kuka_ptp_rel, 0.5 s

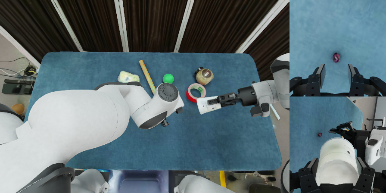R joints -32 2 -1 -135 42 89 73, 371 -286 231, -11 86 -50, -12 49 86, 60. L joints -6 9 -36 -144 12 151 -33, 336 -70 86, -1 1 -100, -89 -45 0, 38. Camera 141 -8 871, 36 2 -93, 6 -100 0

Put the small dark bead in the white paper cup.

R: PTP_REL {A1 0.00, A2 0.00, A3 0.00, A4 -0.04, A5 0.00, A6 0.22, A7 0.14}
R: GRIP(59.4)
L: PTP_REL {A1 -1.85, A2 5.24, A3 3.23, A4 0.60, A5 7.37, A6 3.49, A7 -5.15}
